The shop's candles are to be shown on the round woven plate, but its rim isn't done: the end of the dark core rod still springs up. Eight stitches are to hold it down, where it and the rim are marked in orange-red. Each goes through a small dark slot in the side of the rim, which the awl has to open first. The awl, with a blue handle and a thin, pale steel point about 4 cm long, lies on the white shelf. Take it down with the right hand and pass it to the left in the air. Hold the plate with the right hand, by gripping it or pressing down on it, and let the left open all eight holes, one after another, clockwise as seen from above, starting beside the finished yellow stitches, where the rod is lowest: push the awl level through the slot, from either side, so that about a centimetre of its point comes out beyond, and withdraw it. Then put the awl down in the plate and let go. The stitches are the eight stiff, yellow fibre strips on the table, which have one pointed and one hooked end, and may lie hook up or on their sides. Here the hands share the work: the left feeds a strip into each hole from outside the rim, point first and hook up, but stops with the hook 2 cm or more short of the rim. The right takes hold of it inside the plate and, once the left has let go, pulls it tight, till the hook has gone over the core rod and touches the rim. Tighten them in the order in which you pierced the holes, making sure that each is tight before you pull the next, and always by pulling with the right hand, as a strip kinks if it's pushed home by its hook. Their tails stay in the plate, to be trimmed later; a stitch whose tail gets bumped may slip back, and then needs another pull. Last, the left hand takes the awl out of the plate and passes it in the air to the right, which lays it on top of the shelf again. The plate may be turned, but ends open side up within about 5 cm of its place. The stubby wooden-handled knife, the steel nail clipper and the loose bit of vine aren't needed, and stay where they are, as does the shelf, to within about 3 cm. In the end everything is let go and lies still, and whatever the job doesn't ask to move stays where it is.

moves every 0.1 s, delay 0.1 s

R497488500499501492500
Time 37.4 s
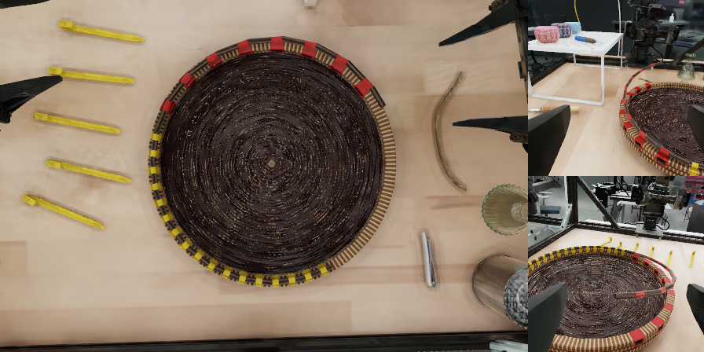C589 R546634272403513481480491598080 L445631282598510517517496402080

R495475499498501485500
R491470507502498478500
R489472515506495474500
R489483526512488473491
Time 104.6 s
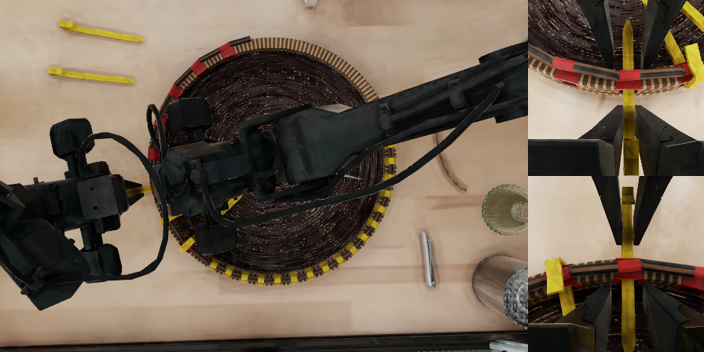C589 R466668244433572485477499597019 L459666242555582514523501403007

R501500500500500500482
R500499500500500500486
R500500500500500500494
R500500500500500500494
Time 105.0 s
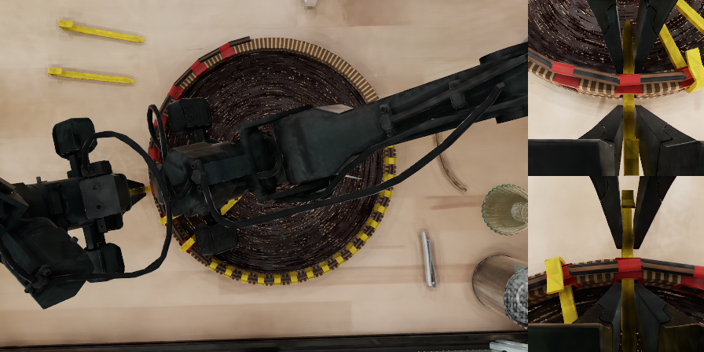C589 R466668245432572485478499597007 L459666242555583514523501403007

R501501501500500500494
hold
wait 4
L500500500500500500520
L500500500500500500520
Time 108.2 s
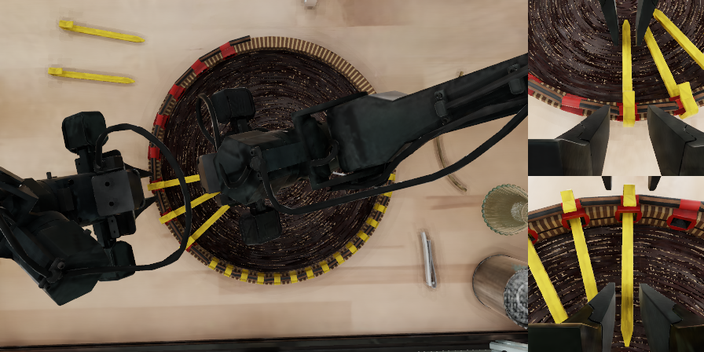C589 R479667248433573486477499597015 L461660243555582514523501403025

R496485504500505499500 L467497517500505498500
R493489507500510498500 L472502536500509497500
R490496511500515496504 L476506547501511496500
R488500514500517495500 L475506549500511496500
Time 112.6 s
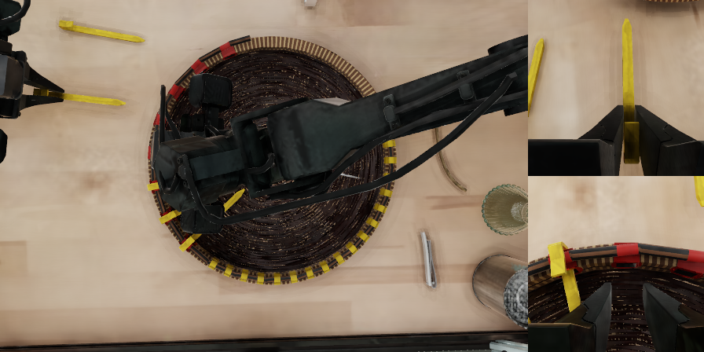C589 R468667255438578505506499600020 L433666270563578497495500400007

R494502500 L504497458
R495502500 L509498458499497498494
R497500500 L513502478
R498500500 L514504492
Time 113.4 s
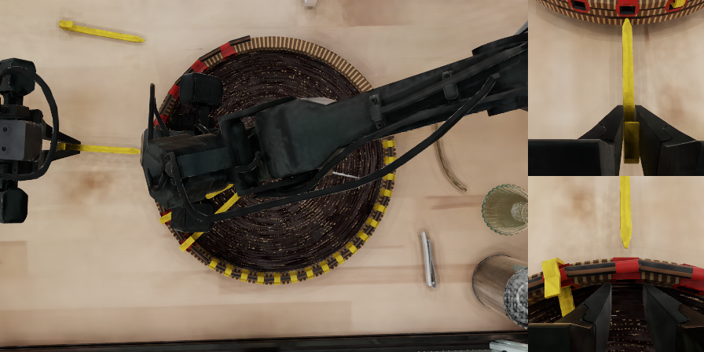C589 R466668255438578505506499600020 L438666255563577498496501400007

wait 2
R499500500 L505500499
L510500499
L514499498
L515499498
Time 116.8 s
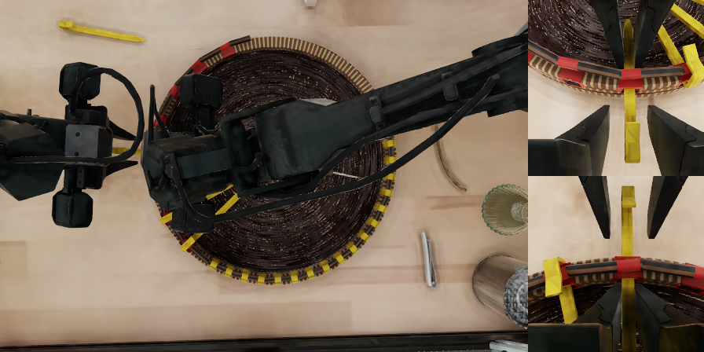C589 R466668255438578504505499600007 L457665254563577498496501400025

R509501499 L501484499
R514501499 L507484499
R517501499 L511488499
R514502499 L516494499500500499500
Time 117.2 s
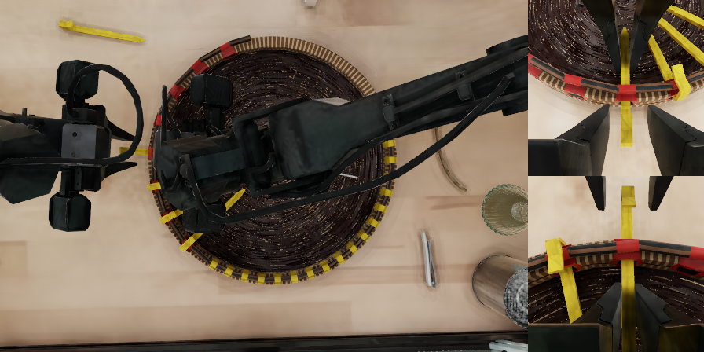C589 R471668255438578504505499600007 L460660254564577498496501400025

R509500499 L518500499
R505501500 L513506499
R502501500 L507509499
L501510499
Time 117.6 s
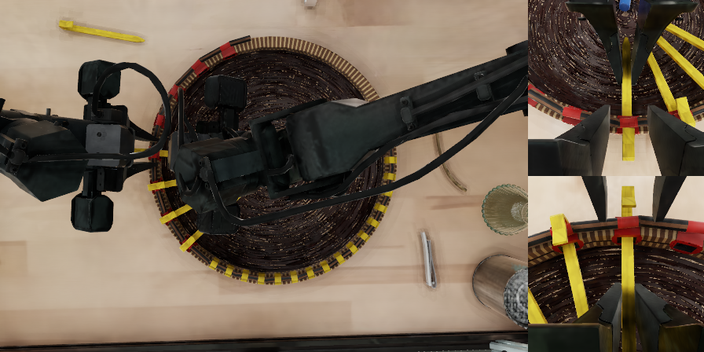C589 R473668254438578504505499600007 L465662254564577498497500400025

L500507500
R504500500 L499504500
R509500500 L499502500
R512501499
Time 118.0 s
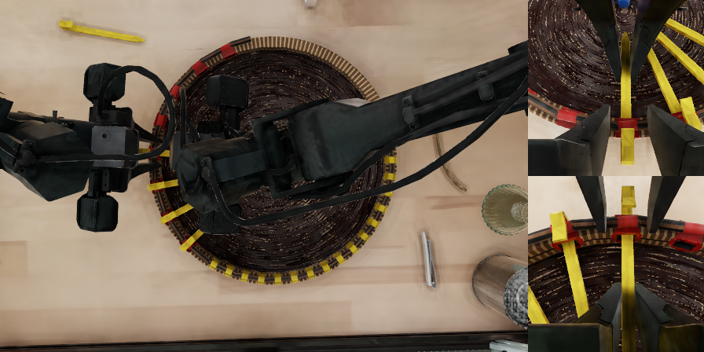C589 R474668254438578504505499600007 L465663253565576498496500400025

R512501499
R508501500
R504501500
R503501500500500500514 L498502500
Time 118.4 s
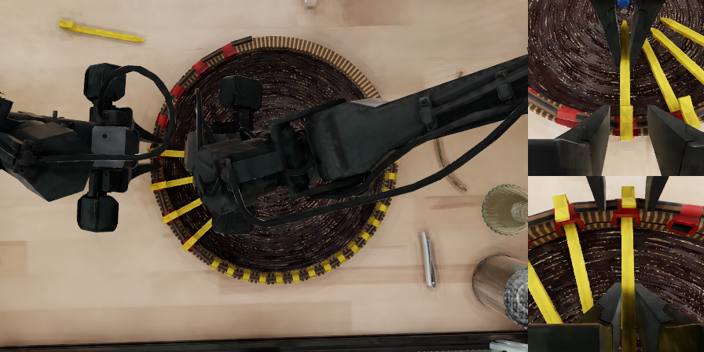C589 R477668254437578504505499600008 L465663253565576498497500400025

R503501500500500500508 L499502501
R502499500500500500505 L496494501
R501499500 L493485501
R500492500 L480485504
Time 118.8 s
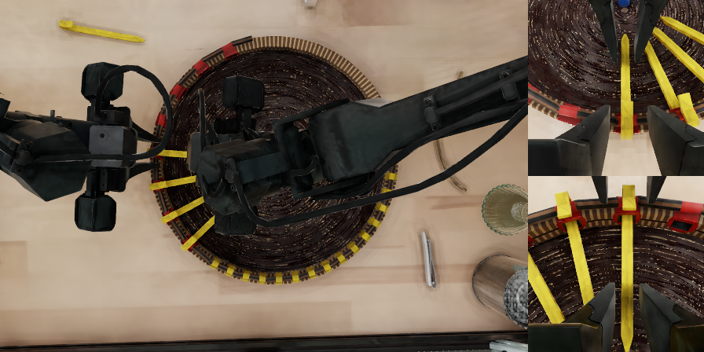C589 R478667254437578504505499600015 L463662254563578499496501400025

R500487500 L470486507
R498487504500505500500 L470496524500502499500
R497490509500509500500 L477502540500504499500
R495495515500514500504 L480506550500505499500
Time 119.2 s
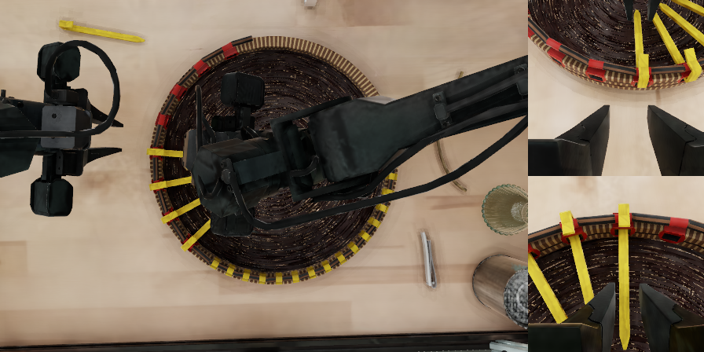C589 R477662256437578508511499599015 L452660263563577497494501400025

R494500517500517500500 L479506551500505499500
R495502515500515500505 L480506553501504499500
R496502511500512500500 L480506552501505499500
R498501506500506500500 L482507549501505499500
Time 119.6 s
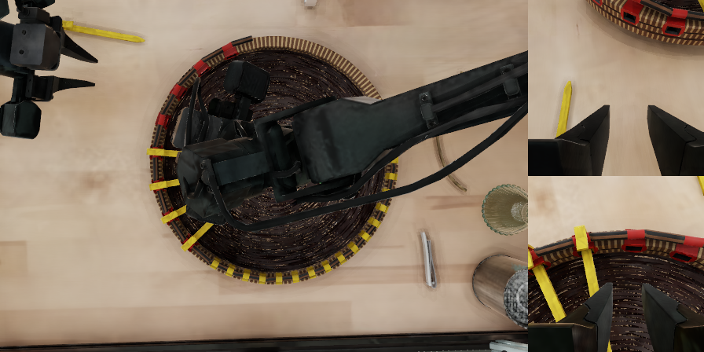C589 R475662261440577520531498595020 L443663284563577493488500401025

R500501502 L483509546501504499500
L491510528501503499505
L498512511
L502507502
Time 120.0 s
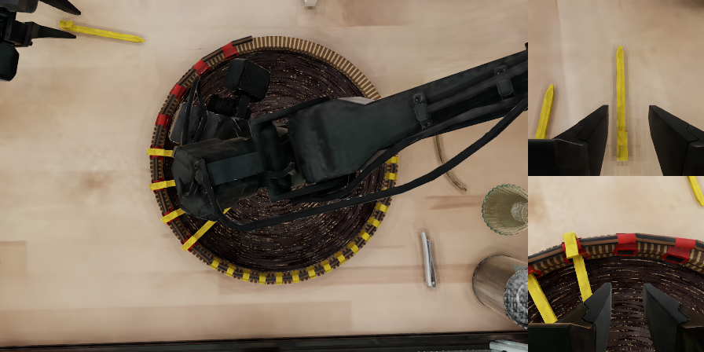C589 R475663262440577522533499594020 L438668295563577489484500401029

L501501502
L501498501
L502497502
L502498502
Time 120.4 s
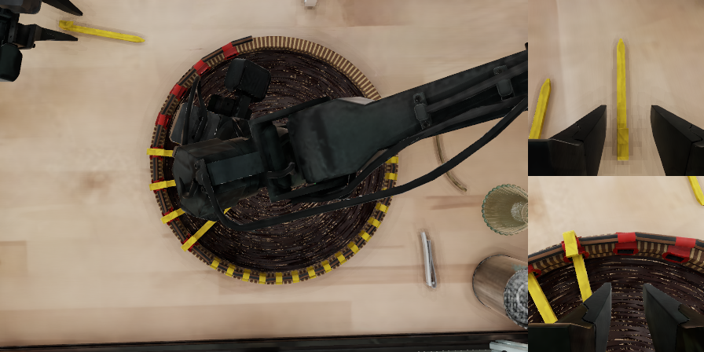C589 R475663262441577522533499594020 L437669295563577489484499401029

L502498502
L502498501
hold
hold
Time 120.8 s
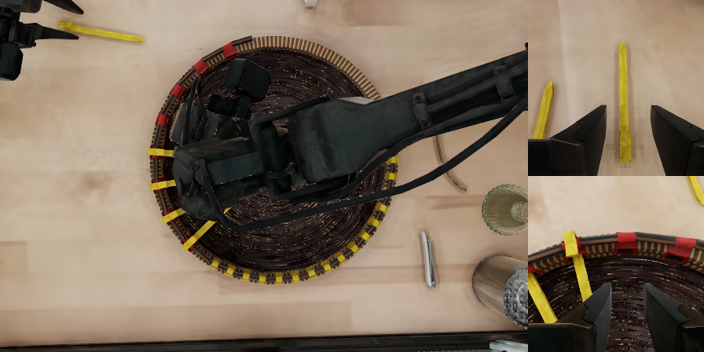C589 R475663262441577522533499594020 L438668295563577490484500401029

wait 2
L499508501
L497517502500499501500
L497518501500499500493
L498515501500499500493
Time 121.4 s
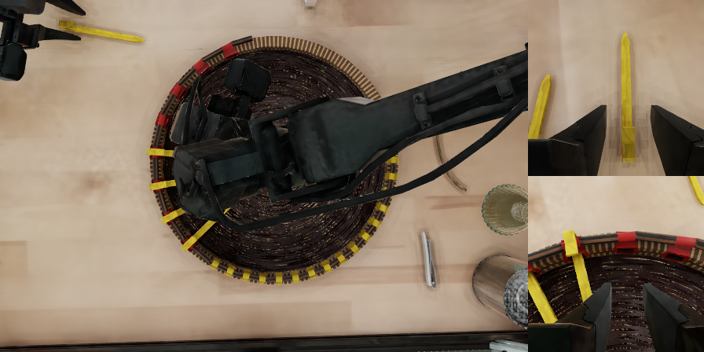C589 R475663262441578522533499594020 L437672296563577490485500401028

L499510500500500500488
L500506500500500500492
L500503500500500500480
L500502499500500500483
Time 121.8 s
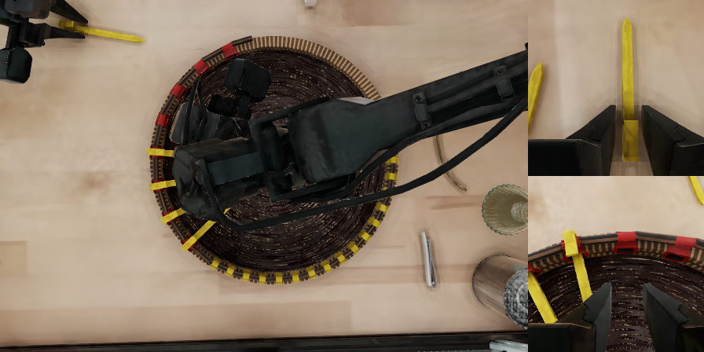C589 R475663262441578522533499594020 L437676296563577491485500401007

L499500499500500500493
L499500499500500500494
L499501499500500501494
hold
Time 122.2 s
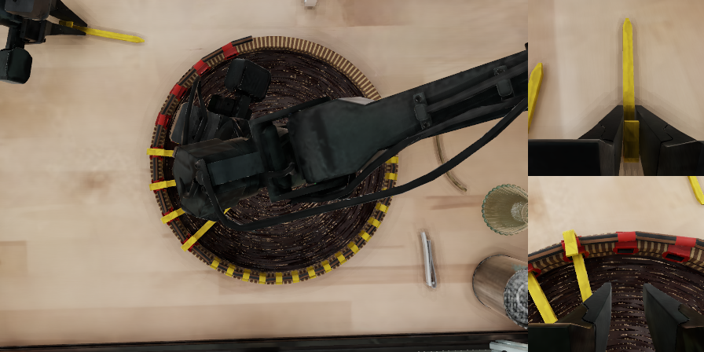C589 R475663262441578522533499594020 L437676296563577491485501401007

hold
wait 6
R497503500 L500491500
R494506502 L501482500
R490509503 L501475492500502499494
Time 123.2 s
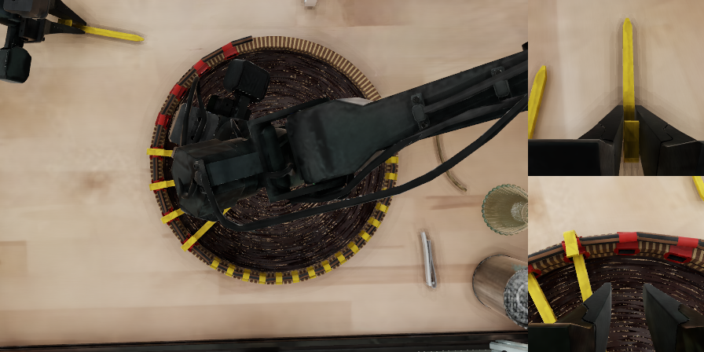C589 R474664262441578522533499595020 L437673296562578491485500401007

R488509504 L501471486500503499494
R489508504 L500481464500508500494
R490505504 L501491447500512500494
R493502503 L505499451499510500494
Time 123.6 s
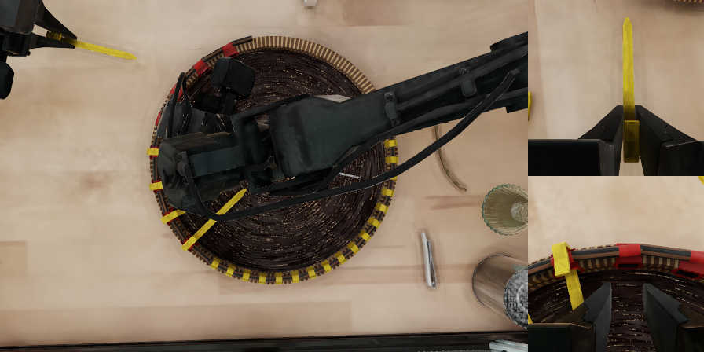C589 R470667264441578522533499594020 L437665283561577484475501403007

R494500502 L510501463499507499494
R497500501 L513503480500503499494
R498500501 L513504490
L508502497
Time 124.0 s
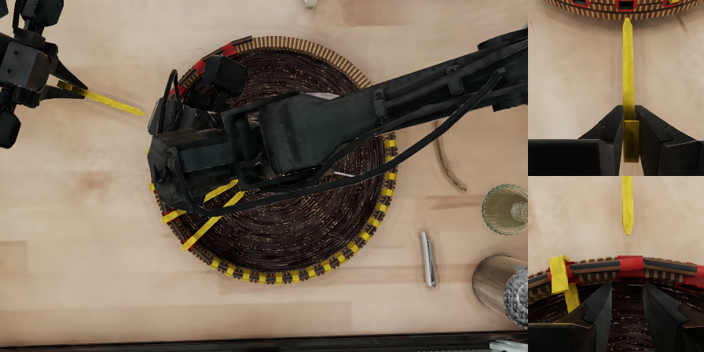C589 R469668264441578522533499595020 L442666273561577481469501405007

L504500499
hold
hold
hold
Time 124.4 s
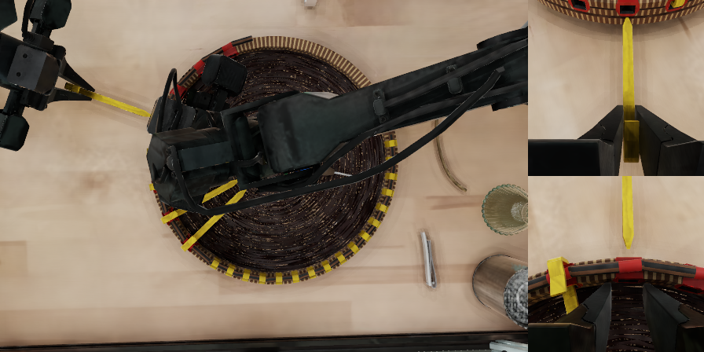C589 R468668264441578522533499594020 L442667272561577481469501405007

hold
L505499498
R499500500 L508500497501501501493
L512499496
L514499495
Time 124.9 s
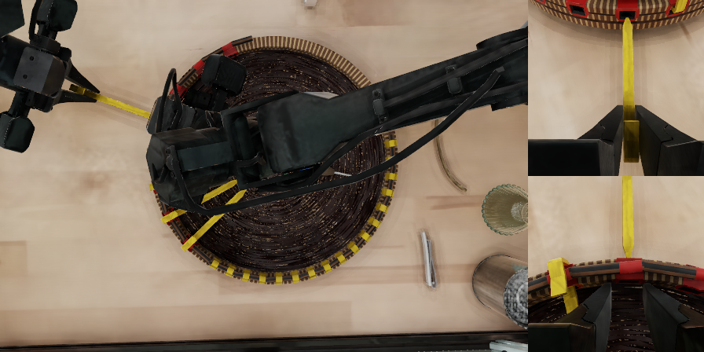C589 R468668264441578522533499594020 L445667272560578481468501405007

L519498493
L523499492
L525499491
L526499491
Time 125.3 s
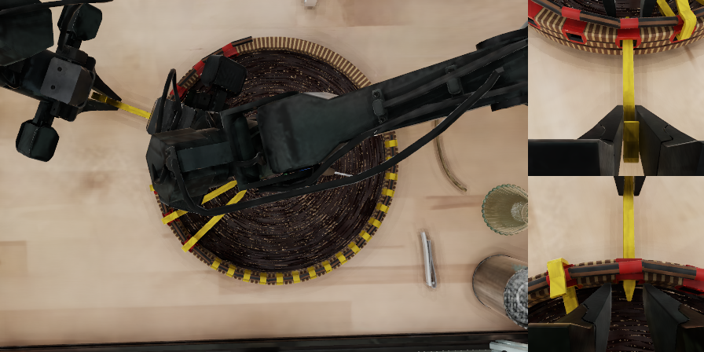C589 R468668264441578521533499595020 L453667268560578481468502405007

L521499493499499499493
L516498494
R500500499499500500492 L508499497
R501501500500500500492 L503500500
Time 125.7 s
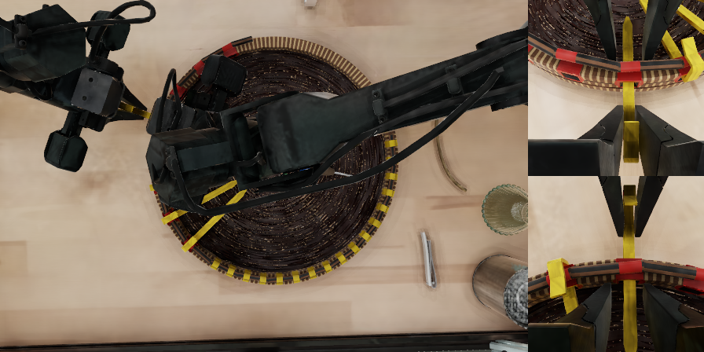C589 R468668264441578521533499595019 L459667266560577481468501405007

R501500500500500500482
R501500500500500499486
R500499499500500500493
R500499499500500500494
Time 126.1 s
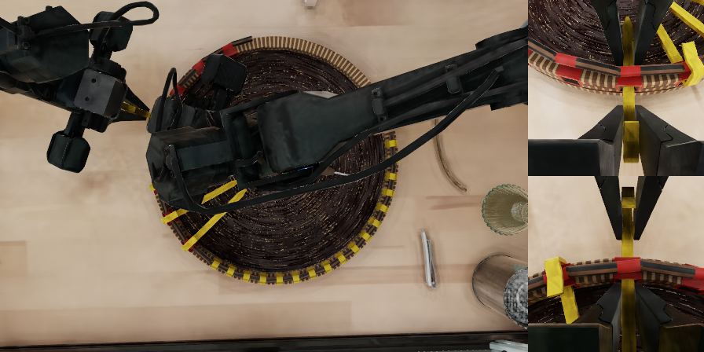C589 R468668264441578522533499594007 L460667266560577481469501405007

R501500500500500500494
hold
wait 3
L500499500500500500520
L500499499500501500520
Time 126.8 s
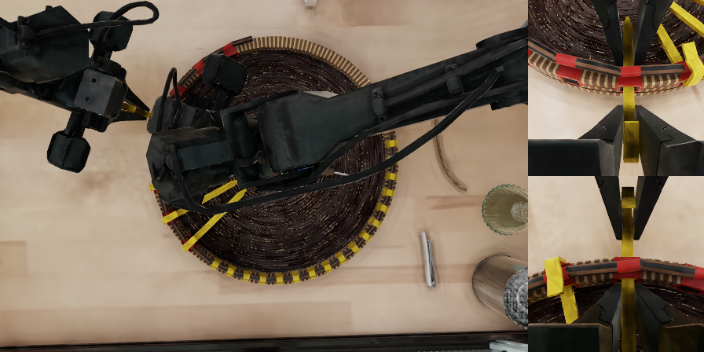C589 R469668264441578522533499594008 L460667266560577481469501405010

L499498500500500500515
L500495500
R503500499 L501488499
R508500499 L501483499
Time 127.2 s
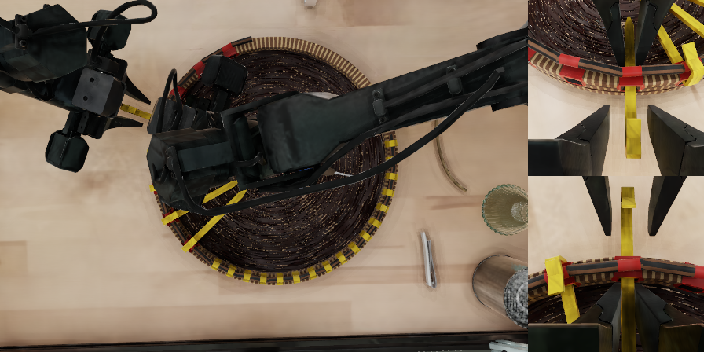C589 R469668264441578521532499595008 L460665266561577481469501405025

R513500496 L507484497
R516501494 L512487495
R512500495 L517493494499500499500
R508500496 L518499493
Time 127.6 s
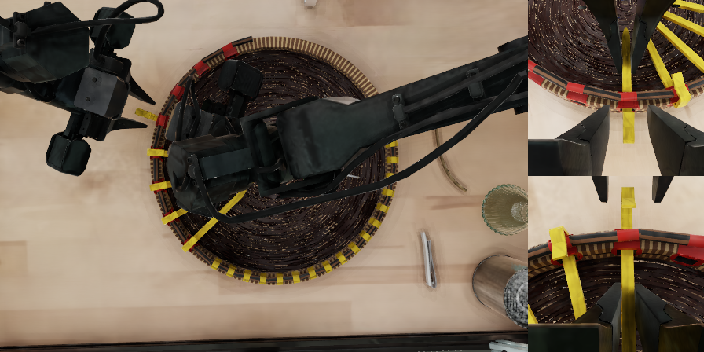C589 R474668262441578521532499595008 L464660265561577481469501405025

R504500498 L512506495
L506510498
L502510500
L501508500
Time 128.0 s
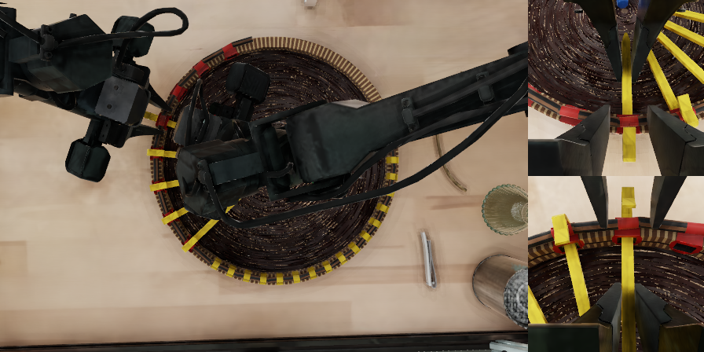C589 R475668262441578521532499595008 L467662263561577480468501405025

R503500499 L500504500
R508501497 L499503501
R511501497 L498502501
R511501496 L499501500
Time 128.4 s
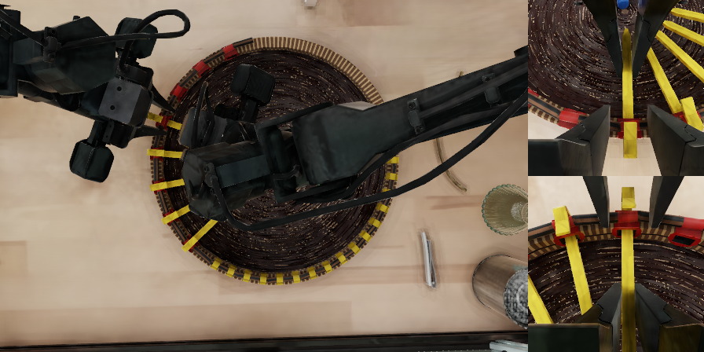C589 R478668261441578521532499595008 L468663263562576480468501405025

R507501497 L498502501
R503501499 L499502500
R502501499500500499514 L498502500
R502500499500500500508
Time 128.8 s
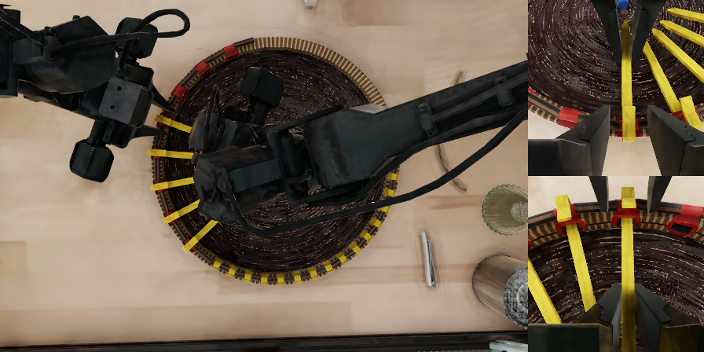C589 R479668261441578522533499595008 L468663263562576480468501405025

R502499500500500500505 L495493501
R501499500 L492483503
R500493500 L477485514
R501487500 L466488525
